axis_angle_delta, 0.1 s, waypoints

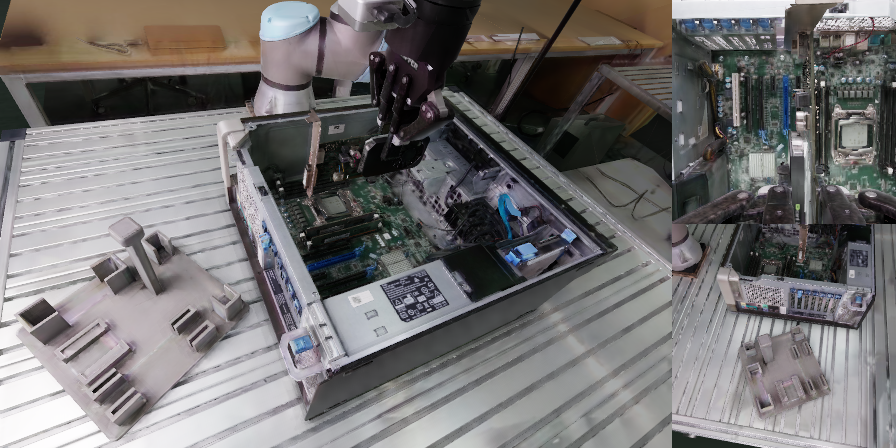R 448 -35 257, -1 0 -100, -100 -1 1, 16. Camera 721 -273 495, -55 38 -74, 42 90 15

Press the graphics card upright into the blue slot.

position: 0.6 -0.3 -3.0; rotation: 0.35 -0.27 -0.90 0.4; gripper: 0.0
